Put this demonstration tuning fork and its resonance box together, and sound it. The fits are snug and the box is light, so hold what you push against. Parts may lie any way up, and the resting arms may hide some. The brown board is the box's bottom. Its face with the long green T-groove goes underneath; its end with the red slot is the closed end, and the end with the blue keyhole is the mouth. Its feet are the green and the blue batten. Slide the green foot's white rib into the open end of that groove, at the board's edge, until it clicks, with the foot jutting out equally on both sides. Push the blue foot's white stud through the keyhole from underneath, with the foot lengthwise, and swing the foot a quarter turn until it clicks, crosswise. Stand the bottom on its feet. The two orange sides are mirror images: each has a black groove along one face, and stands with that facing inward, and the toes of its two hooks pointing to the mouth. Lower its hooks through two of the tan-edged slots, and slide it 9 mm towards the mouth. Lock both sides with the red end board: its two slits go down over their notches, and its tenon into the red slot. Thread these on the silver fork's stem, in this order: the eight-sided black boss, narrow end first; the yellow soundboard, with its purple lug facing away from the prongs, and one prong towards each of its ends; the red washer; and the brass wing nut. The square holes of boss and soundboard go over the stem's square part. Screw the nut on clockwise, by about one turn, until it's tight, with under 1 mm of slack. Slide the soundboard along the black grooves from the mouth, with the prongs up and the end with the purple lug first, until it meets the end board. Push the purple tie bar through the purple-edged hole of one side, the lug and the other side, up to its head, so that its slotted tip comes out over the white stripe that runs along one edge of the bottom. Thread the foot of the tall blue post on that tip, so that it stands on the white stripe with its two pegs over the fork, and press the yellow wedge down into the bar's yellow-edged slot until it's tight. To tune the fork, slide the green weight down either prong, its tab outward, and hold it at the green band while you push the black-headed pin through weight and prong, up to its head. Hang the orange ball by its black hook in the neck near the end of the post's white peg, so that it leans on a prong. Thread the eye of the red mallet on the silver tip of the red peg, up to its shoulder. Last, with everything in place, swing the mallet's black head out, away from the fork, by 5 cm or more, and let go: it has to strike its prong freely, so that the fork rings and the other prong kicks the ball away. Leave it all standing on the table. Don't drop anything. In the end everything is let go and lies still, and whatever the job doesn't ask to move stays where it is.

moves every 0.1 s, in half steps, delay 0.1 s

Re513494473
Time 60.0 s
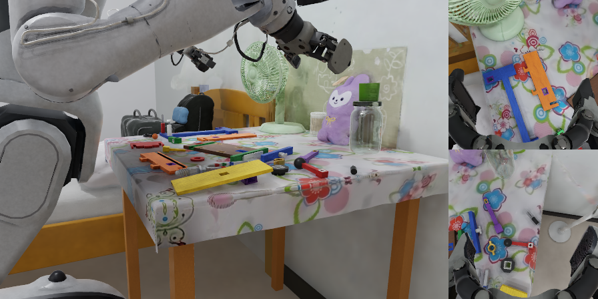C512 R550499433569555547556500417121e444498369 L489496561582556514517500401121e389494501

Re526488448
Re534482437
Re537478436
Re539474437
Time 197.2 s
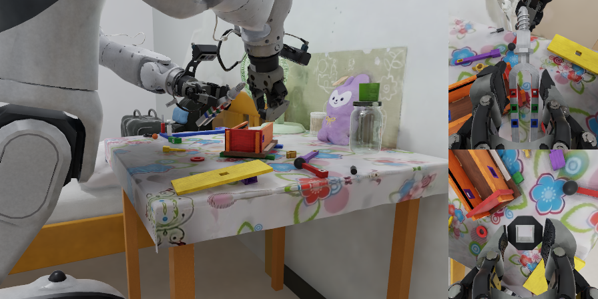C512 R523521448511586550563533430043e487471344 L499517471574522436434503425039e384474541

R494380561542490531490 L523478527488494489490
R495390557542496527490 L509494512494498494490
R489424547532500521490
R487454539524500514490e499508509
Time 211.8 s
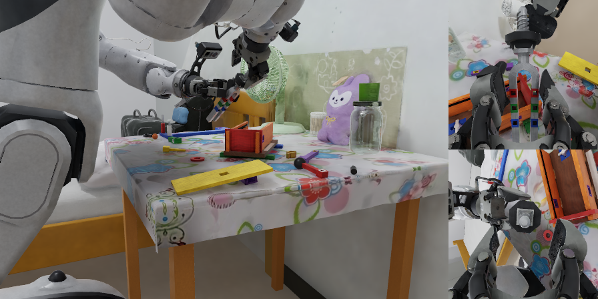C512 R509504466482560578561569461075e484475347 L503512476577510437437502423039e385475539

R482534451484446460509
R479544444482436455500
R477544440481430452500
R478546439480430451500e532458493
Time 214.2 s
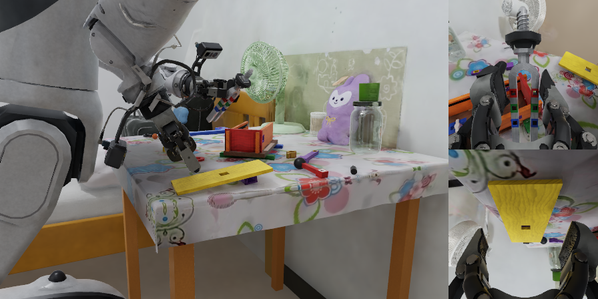C512 R483545410546587515471499596093e500455347 L503512476577510437437502423039e385475539

R503498502
hold
hold
R510514503
R518528506
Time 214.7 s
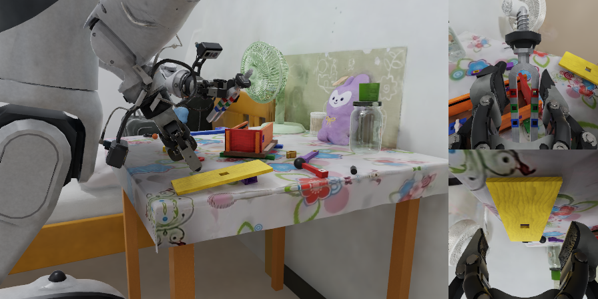C512 R483545411547587515470499596093e501455349 L503512476577510437437502423039e385475539

R528540507e525492545
R532546509498500499500e531490557
R526530511
R514516508
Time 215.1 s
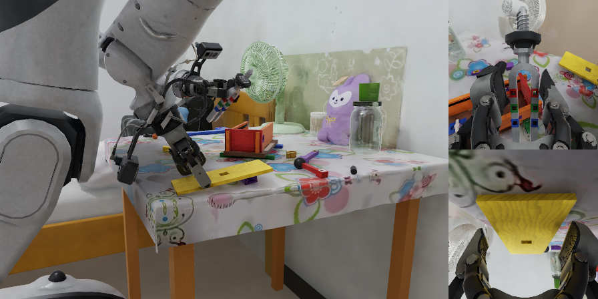C512 R487552411546587514471499596093e505454355 L503512476577510437437502423039e385475539

R503508502500500500460
R502502501500500500460e516486528
R499500502502500501460e516486528
R501500503500498500460
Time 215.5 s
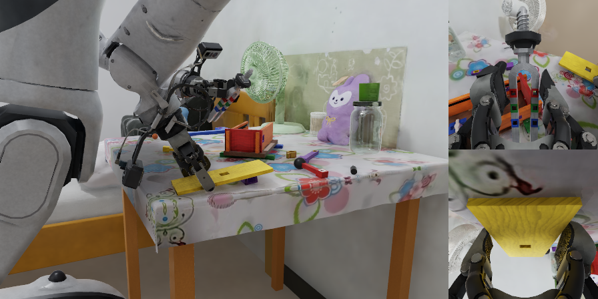C512 R489554412547587514472499596082e506454358 L503512476577510437437502423039e385475539

R502500501500498500460
hold
hold
hold
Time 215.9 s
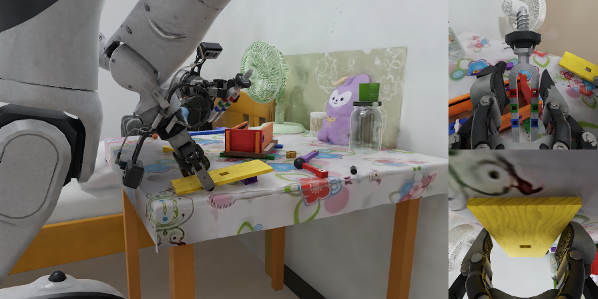C512 R489554412547587515471499596082e507452360 L503512476577510437437502423039e385475539

hold
R500488500
R500474500
R506452506500502504490
R512438511502504508490e522436506
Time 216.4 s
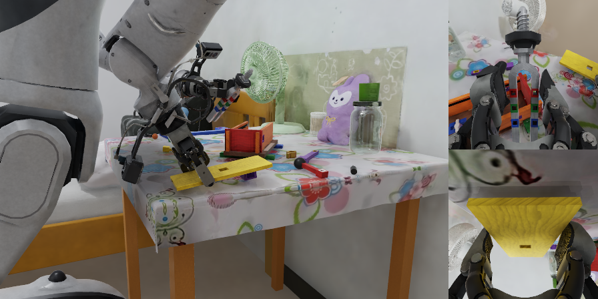C512 R489552412546587515470499595082e508451359 L503512476577510437437502423039e385475539

R528438532508510514490e526412511
R539446544510510522490
R554440559515514530490
R564430565517518535490e494394471
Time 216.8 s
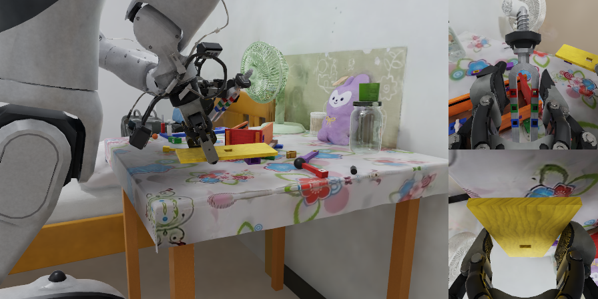C512 R491541418531594515477491597082e511434358 L503512476577510437437502423039e385475539

R573424570521522540490e487400474
R577422570523522541490
R580420574524526546490
R579418578526528554490
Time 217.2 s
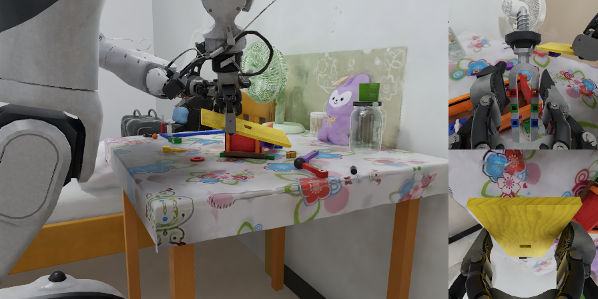C512 R501527431500597526498474597082e509418353 L503512476577510437437502423039e385475539

R580416581531530562490
R579418578535534567490
R571428573537536568490
R565436568537536568490
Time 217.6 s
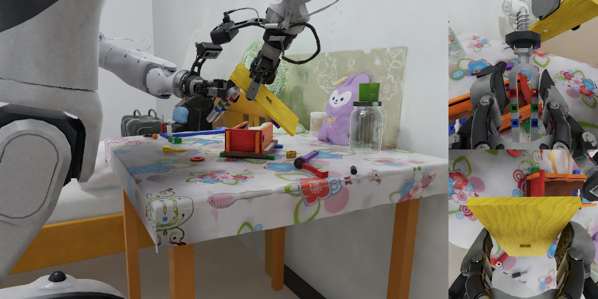C512 R514509448464578552535460585081e509418354 L503512476577510437437502423039e385475539

R553446561539538569490
R546452557542540568490
R536462546541542565490
R531464543542544563490
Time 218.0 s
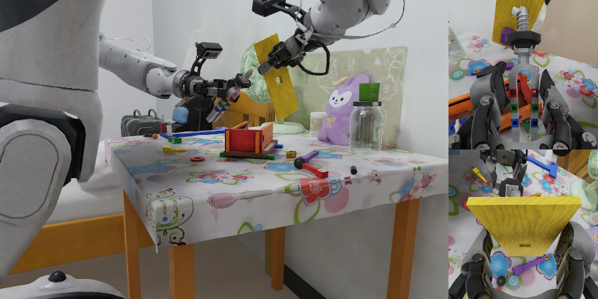C512 R525495461454535582575466557081e512428359 L503512476577510437437502423039e385475539

R523468536543548562490
R520474533542552559490
R512478528541554556490e483554486
R507480525542556555490e483554490
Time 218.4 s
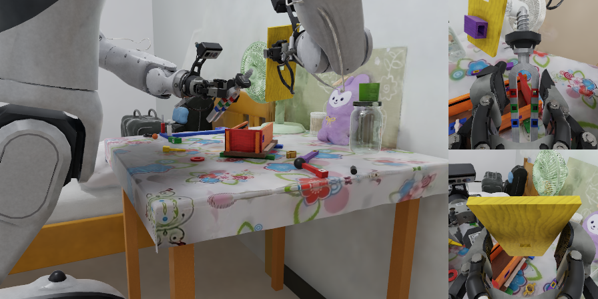C512 R531487468477495597597488522081e510440357 L503512476577510437437502423039e385475539

R501482522540560551490 L498492499493496500490
R500484521536564549490 L497486498487490499490
R491484520532560541490 L491470495468480500490
R486486520527554534490 L489458496453472501490
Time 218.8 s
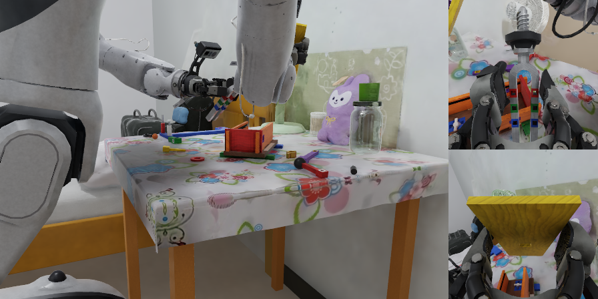C512 R536482472530467589595522476081e507451357 L503511477579507440440498420039e384476538

R483496513518540524490 L504462489440462504490
R479504509512526516490 L522470482430454508490
R479514497507514508490 L543488465436454511490
R474520492502504504490 L558504455444458514490
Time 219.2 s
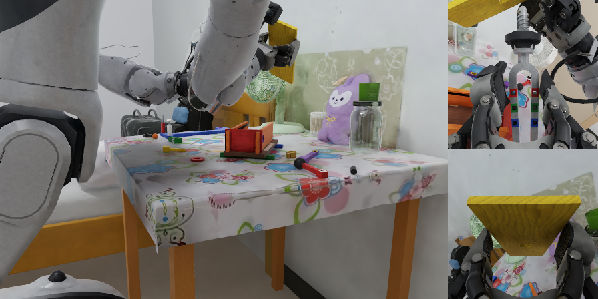C512 R534481473563464569577543452081e503463363 L506504475595489470468458415039e378484525

R483516493e482522487 L551510460458470513490
R492506498e485518487 L537512468471480511490e518526413
R503502495 L518508485485490505490e507512451
L505502496
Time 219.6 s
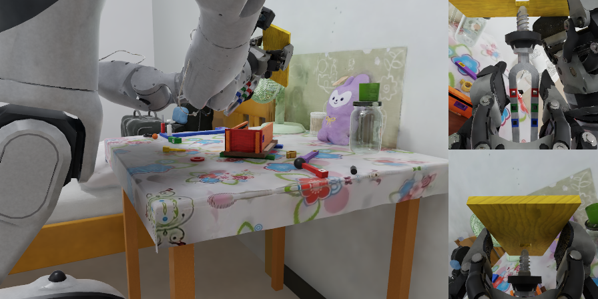C512 R531484472564464568576543452081e500467362 L515506468599492492489434425039e382492506

hold
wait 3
R499502502
R499502502497498501490
R501502503495498501490
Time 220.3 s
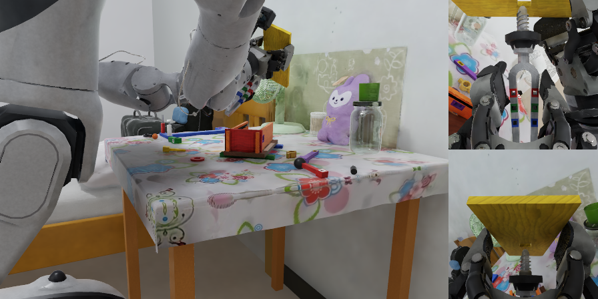C512 R531484472564465568576544452081e500466362 L516506468599492493490433426039e382492504

R501500503493498500490
R500502500
hold
R496506495e491510492
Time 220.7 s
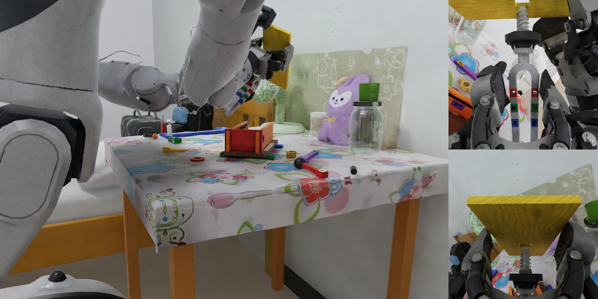C512 R531484473563467570576542451081e501465361 L516506468599492493490433426039e382492504

R492508493e487512490
R493512492
R492510493
R494506494
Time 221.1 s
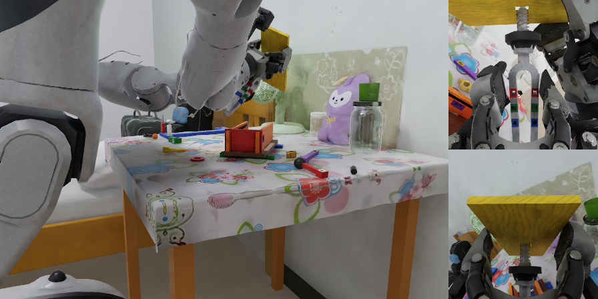C512 R530486472563467570576542451081e499467359 L516506468599492493490433426039e382492504

R494506494
R496504495
R495504497
R497504498
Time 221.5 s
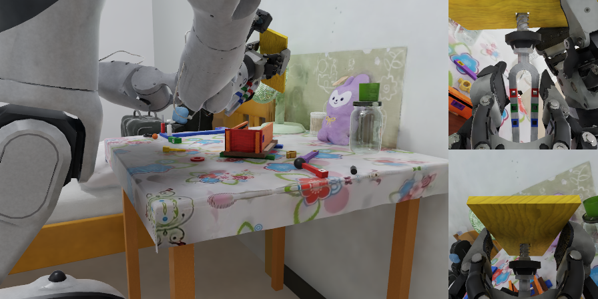C512 R529487471563467570576542451081e498468359 L516506468599492493490433426039e382492504

R497502498e491508492
Re492508493
hold
hold
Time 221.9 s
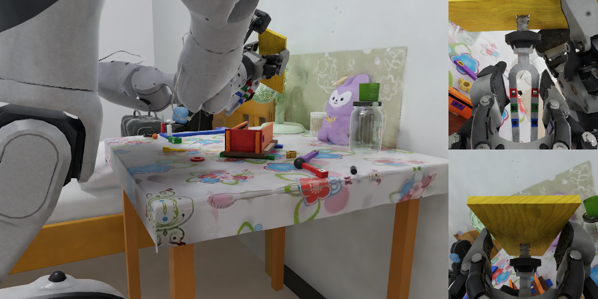C512 R528487471563467570576542451081e498469358 L516506468599492493490433426039e382492504

hold
R500502500
R498502499
R498502499501500498490
R497502498
R495506497
R490508497
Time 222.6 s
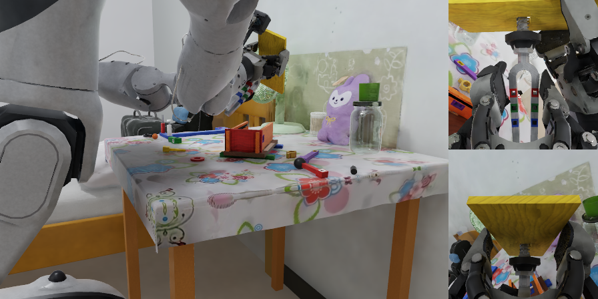C512 R528487470563467570576542451081e497469358 L516506468599492493490433426039e382492504

R490510494
R490510494
R491508495e487512490
R493508496e487512490
